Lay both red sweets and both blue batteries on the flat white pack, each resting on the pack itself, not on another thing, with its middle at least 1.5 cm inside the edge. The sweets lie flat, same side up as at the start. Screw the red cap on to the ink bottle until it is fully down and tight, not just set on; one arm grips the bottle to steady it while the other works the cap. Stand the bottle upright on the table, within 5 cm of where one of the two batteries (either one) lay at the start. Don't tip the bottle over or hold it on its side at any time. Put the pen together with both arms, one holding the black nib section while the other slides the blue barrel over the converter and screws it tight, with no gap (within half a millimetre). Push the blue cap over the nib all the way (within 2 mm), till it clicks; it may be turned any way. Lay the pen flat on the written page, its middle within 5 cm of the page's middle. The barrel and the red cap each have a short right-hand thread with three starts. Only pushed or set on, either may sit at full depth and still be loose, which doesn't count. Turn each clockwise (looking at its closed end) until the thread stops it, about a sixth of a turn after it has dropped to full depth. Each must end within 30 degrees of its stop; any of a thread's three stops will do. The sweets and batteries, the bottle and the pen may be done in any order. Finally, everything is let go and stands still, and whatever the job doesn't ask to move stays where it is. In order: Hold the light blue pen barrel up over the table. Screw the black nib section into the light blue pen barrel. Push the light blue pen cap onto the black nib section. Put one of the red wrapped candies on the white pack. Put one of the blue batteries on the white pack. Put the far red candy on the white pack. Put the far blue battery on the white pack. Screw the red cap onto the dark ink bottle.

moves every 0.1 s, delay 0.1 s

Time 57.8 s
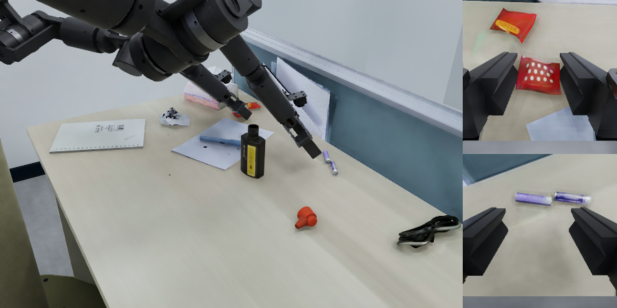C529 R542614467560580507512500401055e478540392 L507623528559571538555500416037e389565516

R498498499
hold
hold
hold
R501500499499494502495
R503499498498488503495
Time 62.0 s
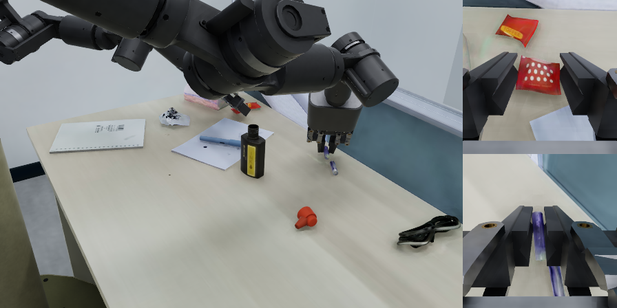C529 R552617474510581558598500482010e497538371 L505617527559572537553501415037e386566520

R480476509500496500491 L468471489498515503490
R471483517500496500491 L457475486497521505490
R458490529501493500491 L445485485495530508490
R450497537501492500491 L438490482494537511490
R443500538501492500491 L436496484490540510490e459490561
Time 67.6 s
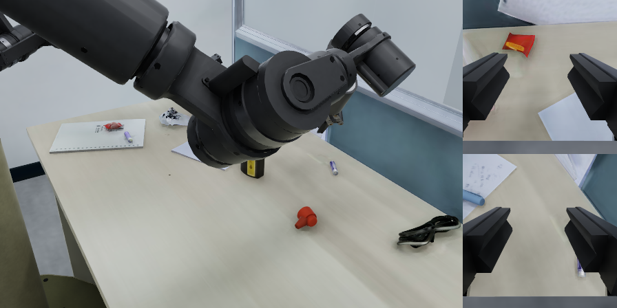C529 R543606461498575567600499503048e499547351 L503612526566567534545501411053e381571518

R539521463500505500500
R523516482500504500500e498504501
R509513498e497503510 Le503496507
R501507503 Le503496507
hold
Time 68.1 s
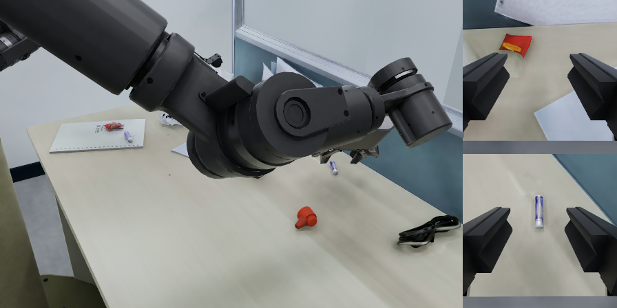C529 R554615452501575566600500498048e499548348 L503612526566567533545500410053e381570519

hold
hold
hold
L505502503
L511504506
L522506511
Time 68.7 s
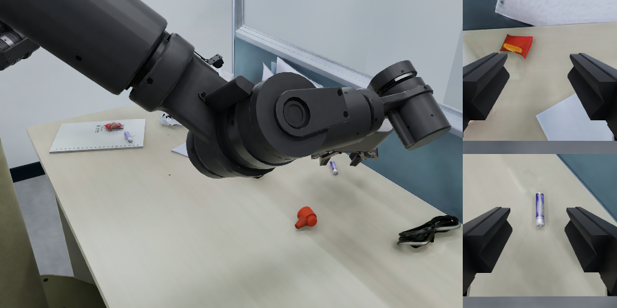C529 R554615452501575566600500498048e499548348 L505613527566567534545501411053e383568520

L530508514
L528509514
L525510512e522478504
L518510508e517481504
L512509506
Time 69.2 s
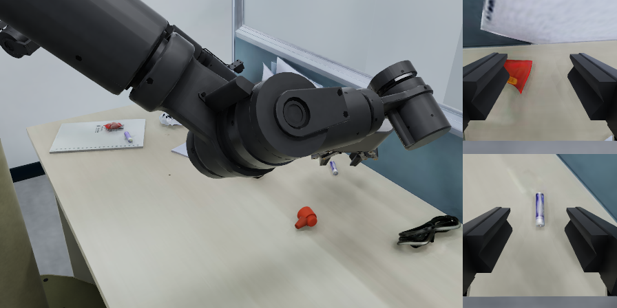C529 R554615452501575566600500498048e499548348 L518619534566567534545501411053e391561521

L506508504
L503505502
L502502501
hold
hold
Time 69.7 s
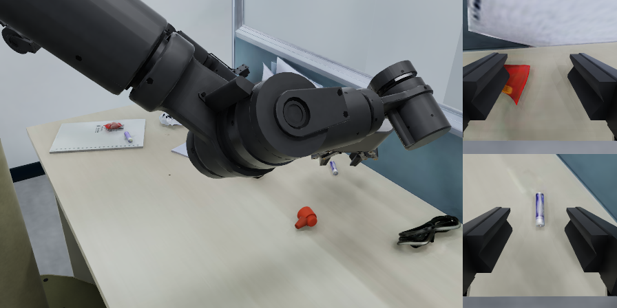C529 R554615452501575566600500498048e499548348 L520621535566567533545501410053e394558521

hold
L500501500
L500502500500499501500
L500502500
L500502499
L500503500
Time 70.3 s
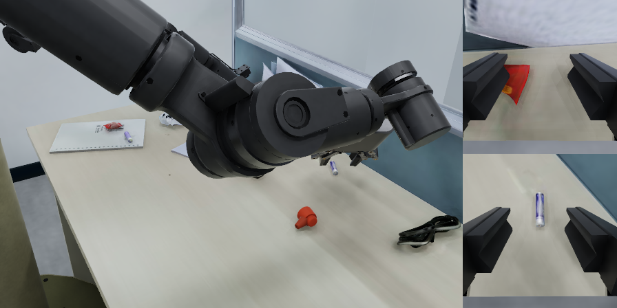C529 R554615452501575566600500498048e499548348 L520622534566567534545501411053e395557520

L500503501
L500500500
L500500500
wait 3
L500501499
L501501493
L502501488
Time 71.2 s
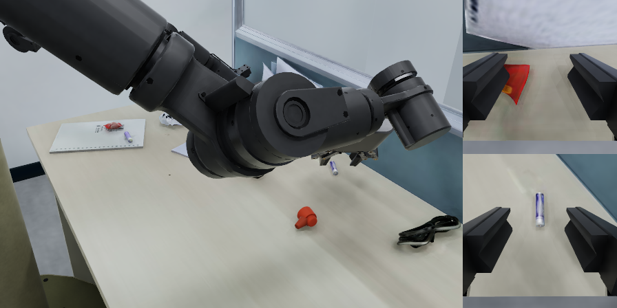C529 R554615452501575566600500498048e499548348 L521622534566567534545501411053e395557519

L503501483
L503501479
L503500479
L503500481
L502501486
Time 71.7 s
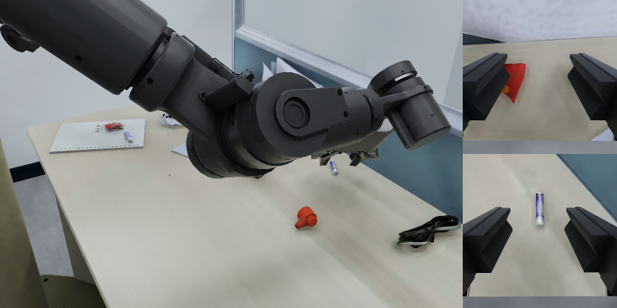C529 R554615452501575566600500498048e499548348 L523622524566567534545501411053e398555514

L502500490
L501497496
L500495499e499501505
L496489501499500501507
L492485503498500502507
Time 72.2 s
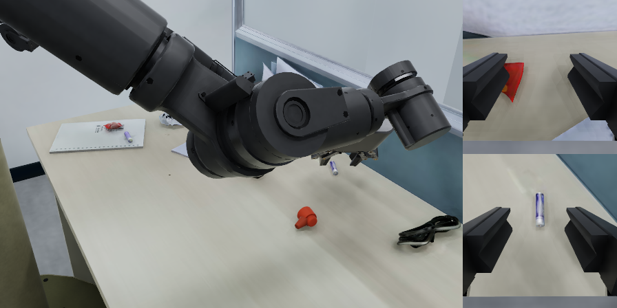C529 R554615452501575566600500498048e499548348 L522620521565568533545500411054e398555513

L482484507496498507506
L472486511494496511500
L477488508495497508500
L484493506497498506500e503493514
L493496503499499503500e504493510
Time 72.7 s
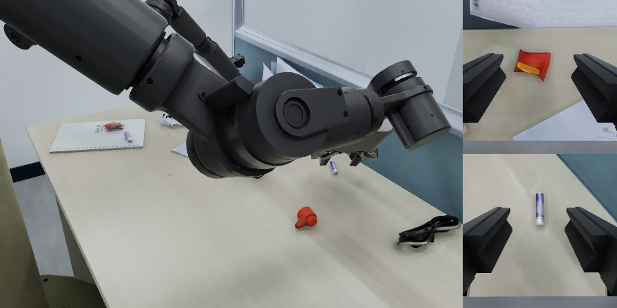C529 R554615452501575566600500498048e499548348 L511614525553579530549500413058e398554518

L499498502
hold
hold
hold
R501503504500500500478 L503504501500504500500
R501506508500499500478 L506508503500508500500
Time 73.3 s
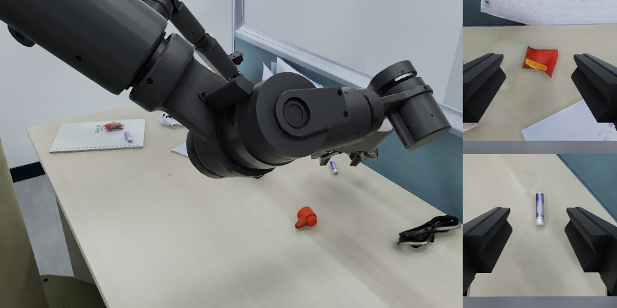C529 R554615452501575566600500498043e499548350 L512613525554579529547501412058e398553521

R501509513500499500484 L509514505499512500500
R501512517 L512518506499514500500
R500513518 L512518507500510500500
R500513516 L512516506500507500500
R500509511 L508511503500504500500
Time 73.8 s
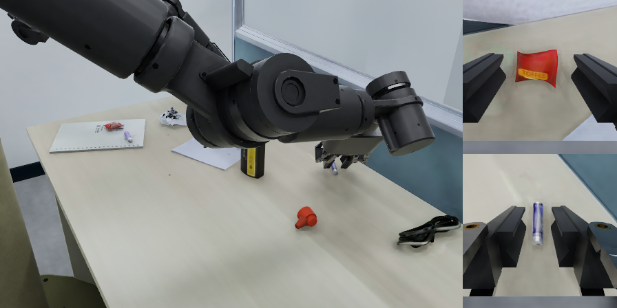C529 R554622460501575566600500499023e498545359 L517623529558579518528501404058e397552526

R499504507 L505506502
R500502503500500500476 L503502500500500500465
R500501501500500500476 L501500500500500500465
R500500500500500500485 L500500500500500500475
R500500500500500500491 L500500500500500500484
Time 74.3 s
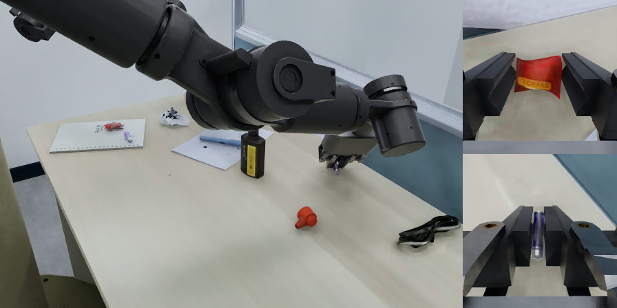C529 R555622462501574567600499499009e498543363 L519624528559579517527500404040e398551525

R500500500500500500491 L500500500500500500484
R499500500500500500491 L500501500500500500484
hold
hold
hold
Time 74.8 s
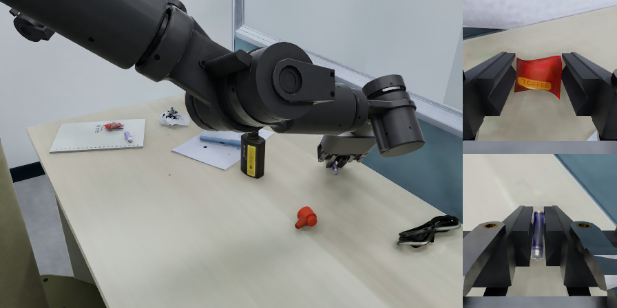C529 R555622462501574567600499499009e498544362 L519624529559579517527500404040e398551526

hold
R500494499 L498493499
R500488497 L497487499
R497478496 L491477497500502501490
R493470497 L484469496500504501490
R480469503500498500491 L470471493500510503490
R469471510 L458477491500516505490
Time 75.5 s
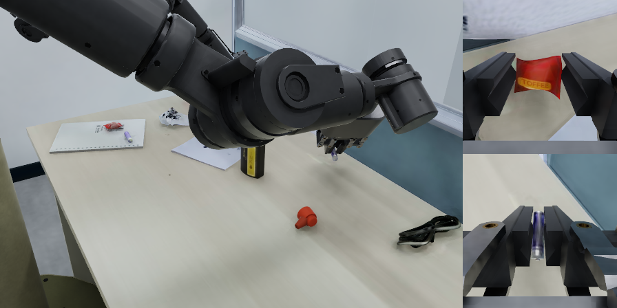C529 R551609462501574567600500499009e498546356 L512611527558580512519501402040e393553534

R456477518499497499491 L446484489499522506490
R447480525499496499491 L438489486499526507490
R442484527500496500491 L433495485499528506490
R440485527500497500491 L433496484498529504490e460506534
R437490524500497499491 L431500485497529503490e457506531
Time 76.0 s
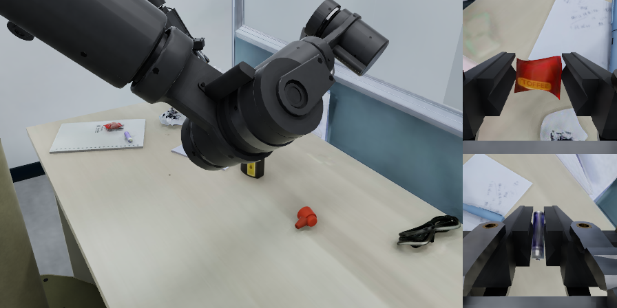C529 R523599474498575566600501503009e496550355 L480605518549586484469500405040e375555553

R436493523500496499491e484515513 L431501484496529502490
R434499520500496500491e482516515 L431503485495529501490
R433500519500497500491 L432504484494530500490
R432502517500496499491 L432506484492530499490
R432501517500496499491 L432507484490529498490
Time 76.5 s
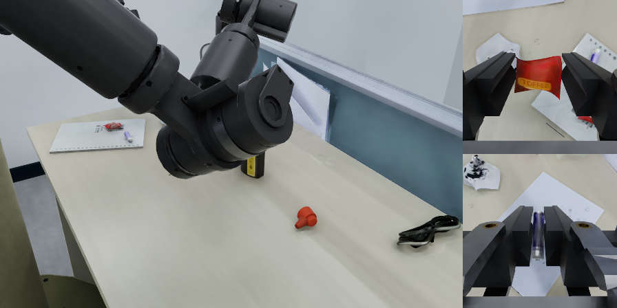C529 R489598485495575566600500509009e487557361 L443606509530583453422493438040e352554567

R433505515500497500491 L433511484490526495490
R433508513501496500491 L435513484491524493490
R434513509500496500491 L444517487494520494490
R434516506 L455519489496515494490
R436518504501497500491e464519508 L471521493497509496490
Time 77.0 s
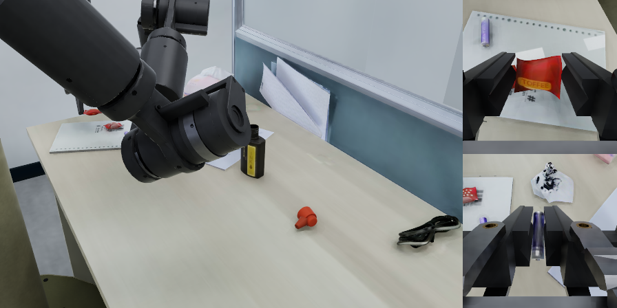C529 R454604491491575565599500513009e475564369 L413614502514573433402499478040e333554571

R437520502501496500491e464519505 L483523496498504499490
R448522502 L493517498
R457522502 L498512499
R473522501500499500491 L500506500
R483522500
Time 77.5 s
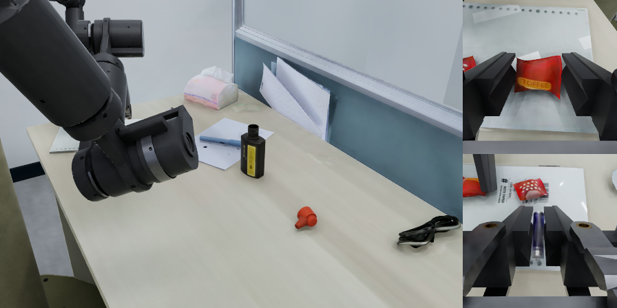C529 R429616492488575565598500518009e461571371 L408621501513571431402500482040e328556569

R494517500 L500500500500500499518
R498511500 L500500500500500499518
R499505500 L500500500500500500516e502496504
L500500500500500500505e502495504
R500500500500500500518
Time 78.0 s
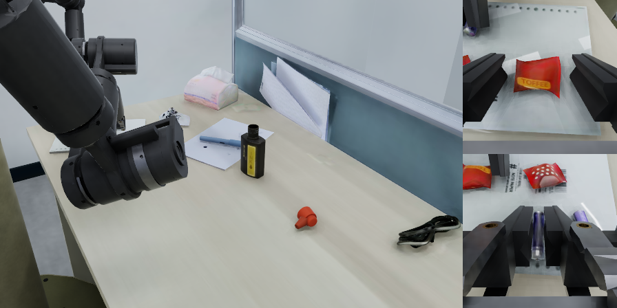C529 R428621492489575565598500518009e458572370 L408621500513571431402500482056e327556569

R500500500500500500518
R500499500500500500516
R500499500500500500507
hold
hold
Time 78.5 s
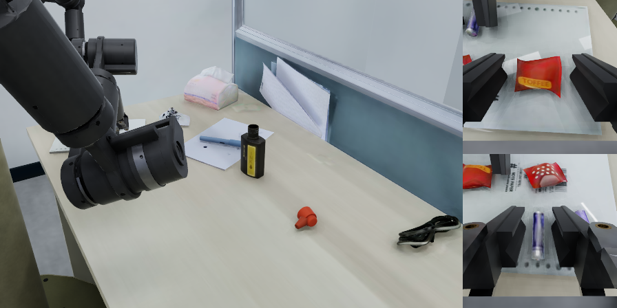C529 R428621492489575565598500518024e458572369 L408621500513571431402500481056e328555570

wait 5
R500495498 L500494502
R500489496 L500488504
R507481490 L506482503499499500500
R514476484500499500500 L512477502498498499500
R527480477499498500526 L526479495497495497515
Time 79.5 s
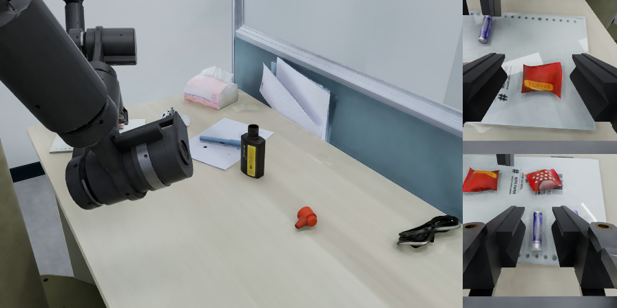C529 R430613488488575565598500518024e463571366 L411614501515570430402500480056e329555570

R535486471499498499526 L537484489496492497514
R546494465498498499519 L549490482494490496511
R551498462498498500505 L557495478493489495500
R555500461498498499500 L560497475492489495500
R553500460498498499500 L560498474492489495500
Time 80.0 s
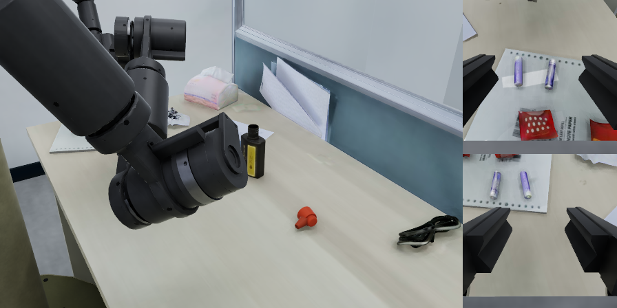C529 R454610470486577562597499523048e479566351 L437609492533560427408504462069e339562563

R554500460498498500500 L560498474492489495500
R554500460498498500500 L560498474491489495500
R555500460498498500500 L560497474491490495500
R555500460498498499500 L560497474491490495500
R554500460499498500500 L560497475490489495500
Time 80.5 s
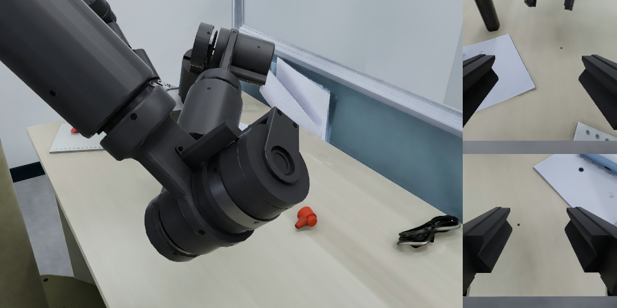C529 R482609449483579559596499529048e492557330 L469609479552545427418504444069e353571547

R554500460499498500500 L560497474490490495500
R554499460498499500500 L557497474491491495500
R553499461498498500500 L554497475491492496500e532503457
R553499461498498500500 L545500477493493497500e531498462
R552499461498498500500 L538499477494495498500
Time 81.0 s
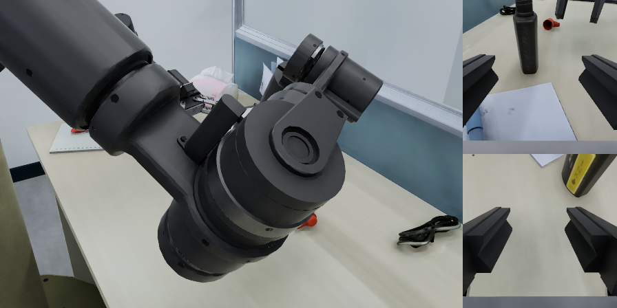C529 R510609428481581556594499534048e497548317 L497609466567529431428501431069e368574529

R552499462 L524501485497498499500
R551499463499499500500 L512500491
R545501467498498500500 L505500496
R540502472
R522505487499499501500 Le500498509
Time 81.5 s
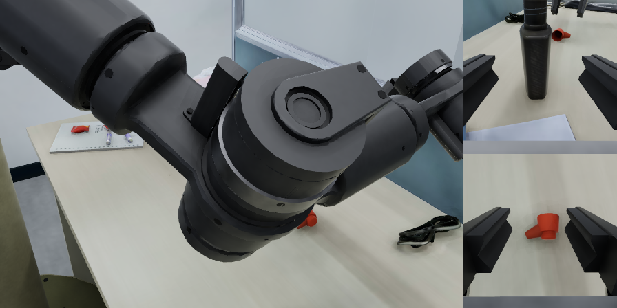C529 R535610409479582553593499538048e500542316 L504609462568526432429500429069e376572522

R506507500 Le500498510
R499504504
hold
hold
hold
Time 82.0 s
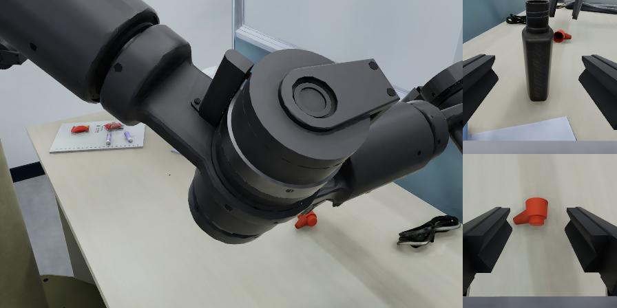C529 R536611409478582552592500538048e501542319 L504609462568526432429500429069e376572524

hold
hold
hold
hold
R498504504500500500496 L502501498500499500483
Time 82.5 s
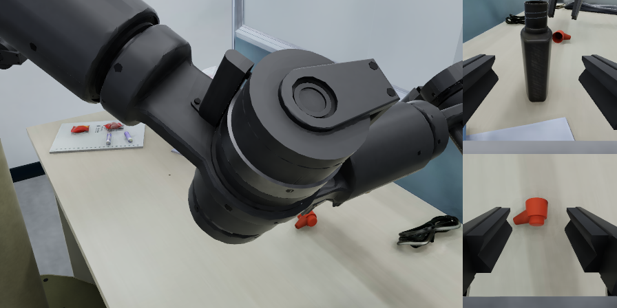C529 R536611409478582552592500538048e501542319 L504609462568526432429500429069e377571523

R497507507 L505501496500499500483
R494511512 L511503491500499500488
R491515516 L515504487
R491516516 L516502485e520487491
R493515513 L516503485e521486491
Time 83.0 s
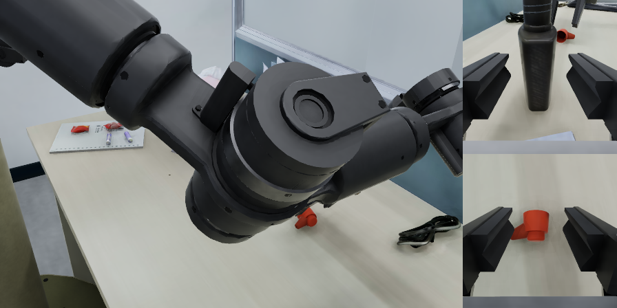C529 R533617416478582553592500539045e501545322 L510611457569526433430500428051e382569520

R496511509 L512502489
R498507505 L508500493
R499503502501500499466 L504500497500500500465
R499501501501500499466 L501500499500500500465
R500500500500500500476 L500500500500500500475
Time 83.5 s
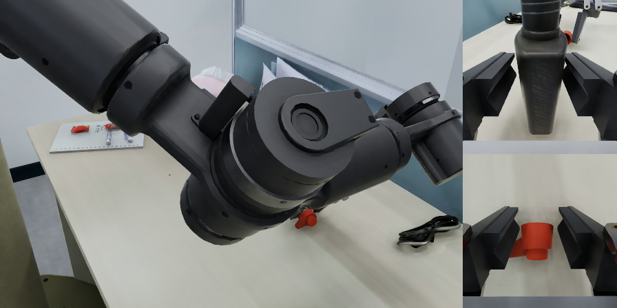C529 R532621418479582553592499539027e500547324 L514612454569526433430501428033e387565517

R501500500500501500485 L500500500500500500484
R500500500500500500485 L500500500500500500484
R500499500500500500485 L500500500500500500484
hold
hold
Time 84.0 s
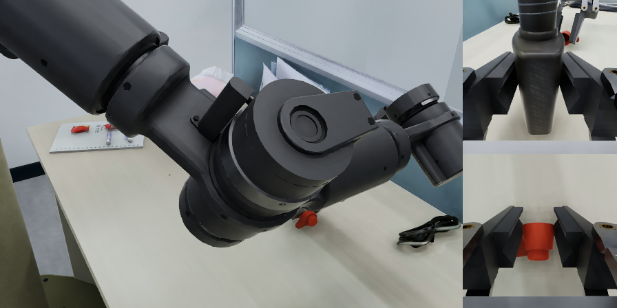C529 R532621418479582553592499538027e499547323 L514612454569526433430501428033e387565517

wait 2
R501493499 L500497500
R501486498 L500495500
R497475501501496494490 L497492497
R494466504503491487490 L493491495
R488465509505485478490 L487493490e487508518
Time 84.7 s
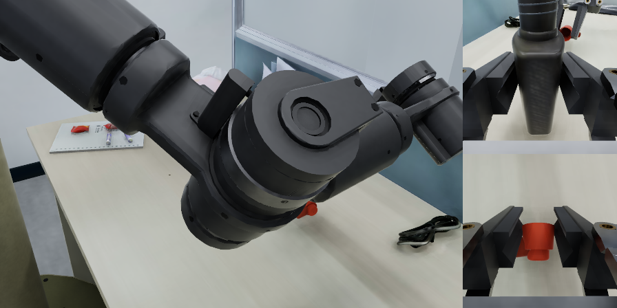C529 R531611419483583553589490544027e500544319 L513608452569526433430500428033e385566519

R484467512505481471490 L484495487e486507520
R479471516504477465490 L481497485
R477474519503475461490 L480498484
R475478520500473461490 L485499488
R476480520497473460490 L491499493
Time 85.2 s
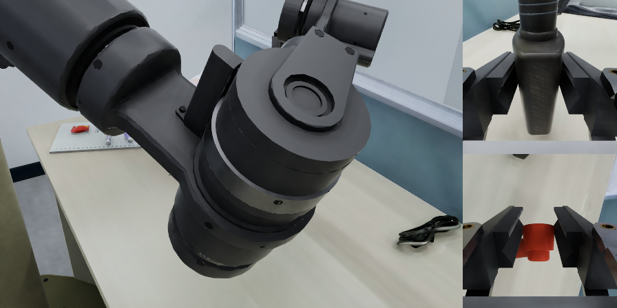C529 R520595428513581557539443572027e500540315 L504607445569526433430500428033e379570525

R476481521490472465490 L496500497e492507493
R475484521483471470490 Le493508489
R477486523478479465490
R477488522477486458490
R478489523485483456490e498474596
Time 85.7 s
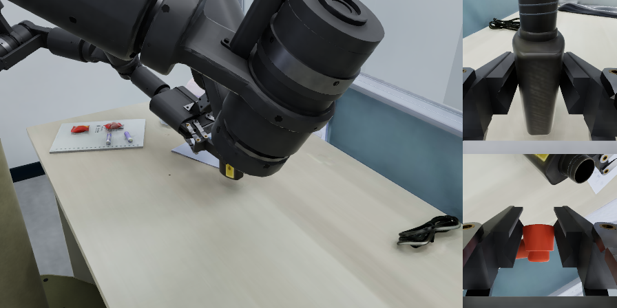C529 R506589438545579541471470591027e505535340 L503607444569527433430500428033e376572524

R480493522492480457490e483494572
R481502517495480470490
R483505516495481482490
R493507507497489492490
R497508502501495500490e504490498 Le497503495
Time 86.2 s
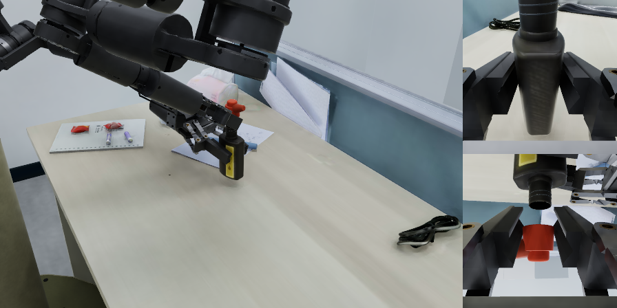C529 R498590447564557552436501577027e502530365 L503607444569527433430500428033e376572524

R500505500e504490499 Le497503495
hold
hold
hold
hold
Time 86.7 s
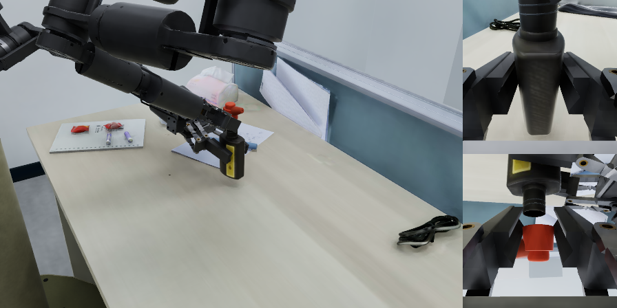C529 R499591447563557554435499576027e503528364 L503607444569527433431501428033e376573523

R500501499
R501503499
R502506499
R502508498e501493504
R501508498e500492507
R500506500
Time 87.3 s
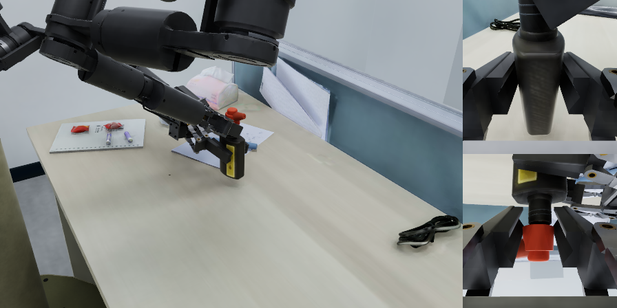C529 R500593446563557553436499577027e504527364 L503607444569527433431501428033e376573523

R500505500
R500504500
R500502500e499496506
Re500495505
hold
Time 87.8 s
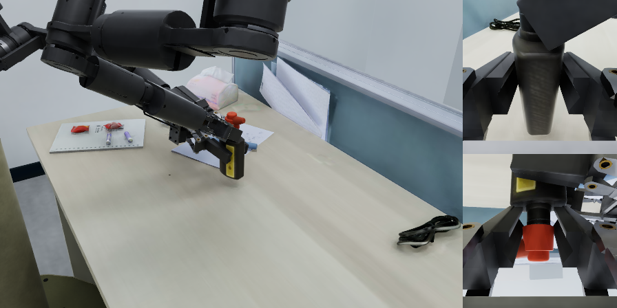C529 R499595446563557554435499576027e504526366 L503607444569527433430500428033e376573523

hold
hold
R500501500500500500514
R500500500500500500513
R500500500500500500511
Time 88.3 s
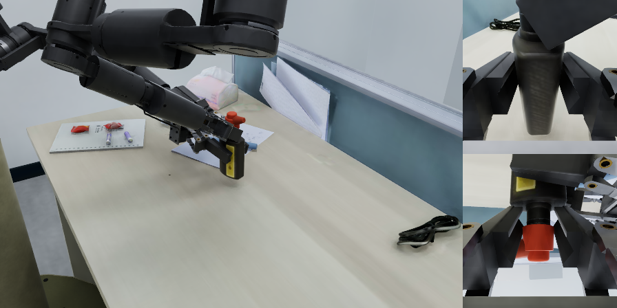C529 R499595446563557554435499576034e504525366 L503607444569527433430501428033e376573523

R500500500500500500505
hold
hold
hold
R496497497499502498500
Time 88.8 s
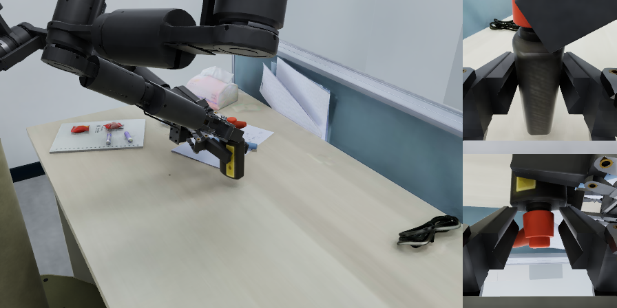C529 R499595446563557554435499576037e503526367 L503607444569527433430501428033e376573523

R493494494499504497500
R491492494502510504513
R492491494505516511513e492500514
R495492496508521519510e499497504
R498492499511523525500
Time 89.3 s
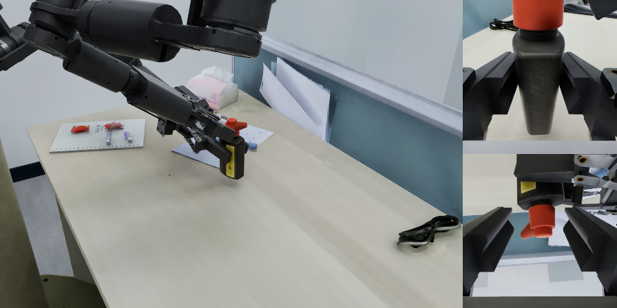C529 R496591443565563542456486589047e501528370 L503607444569527433430501428033e376573523

R501495500514526529500
R503497501516527531500
R503497502516529529500e507506478
R504497502515531527500e504505484
R503496502512533525500
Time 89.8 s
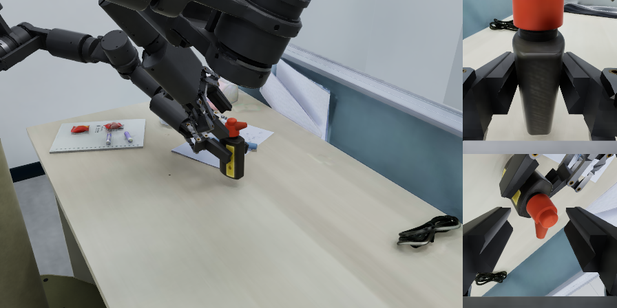C529 R497588444545582535522452585047e502531364 L503607444569527433430501428033e376573523

R504497501509536525500
R502497502506538524500
R501497502504539523500
R500496503502539521500
R501496503501539519500
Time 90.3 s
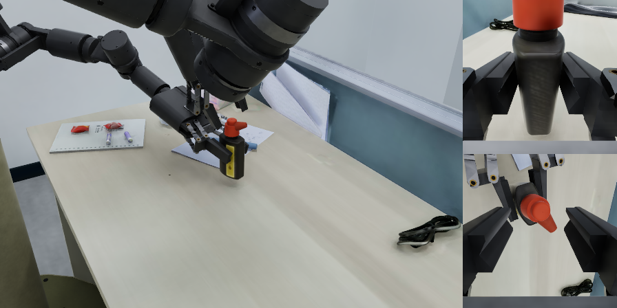C529 R500587444526595519588469536047e499535369 L503607444569527433430501428033e376573523

R501495503499540517500
R502496503497541517500
R501496503496539515500
R501495503496537512500
R501496502496526508500
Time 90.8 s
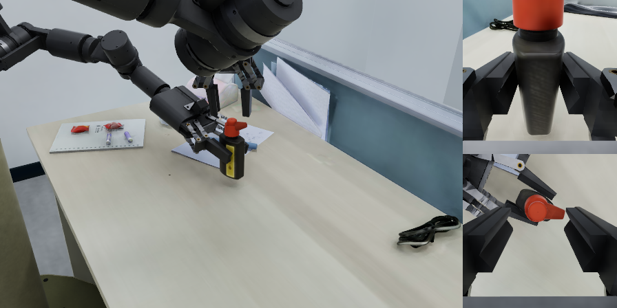C529 R500586445505600503593497464047e493533380 L503607444569527433430501428033e376573523

R501498502497516505500
R500499501499508502500
hold
hold
hold
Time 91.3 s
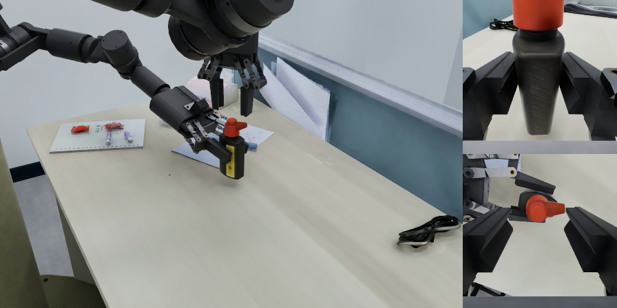C529 R500585446501600500587499451047e492530384 L503607444569527433430501428033e376573523

hold
R500500500500491500496
R500501500499483500500
R500502500499468500500
R500502500500455501500
R500502500500451501500
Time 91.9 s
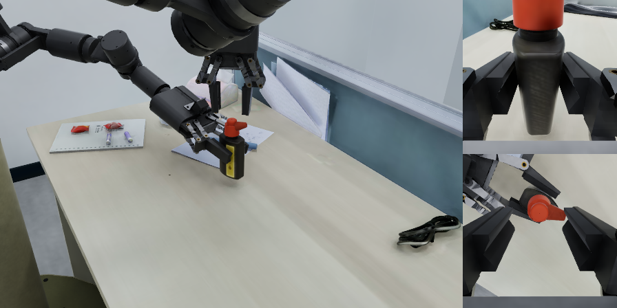C529 R500586446500600499600500498044e493528383 L503607444569527433430501428033e376573523

R500502501500449500500
R501503501500448500500
R501503500500448500500
R500506500500457500500
R500509500500465500500
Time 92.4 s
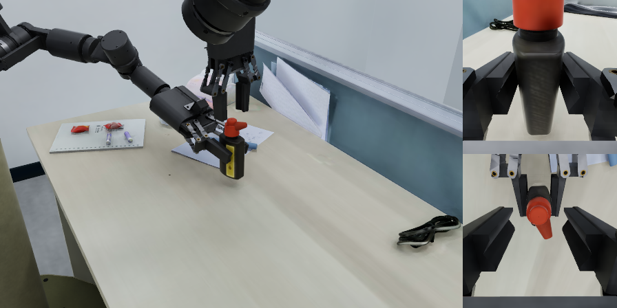C529 R500587447501600499559500580044e496524381 L503607444569527433430501428033e376573523

R500514500500477500500
R500517500500488500500
R500514500500495500500
R500510500
R500505500500500500464
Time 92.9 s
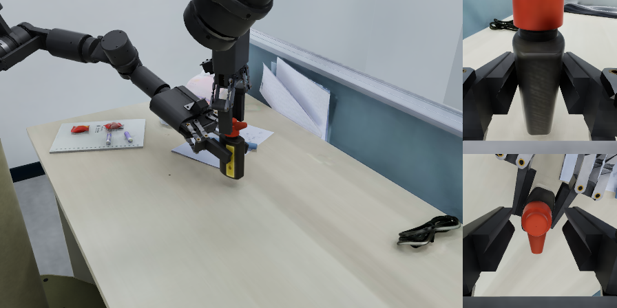C529 R500594447501600500539500592044e497526380 L503607444569527433430501428033e376573523

R500501500500500500464
R500500500500500500474
R500500500500500500484
R500500500500500500484
R500500500500500500484
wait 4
R500505500
R500509500
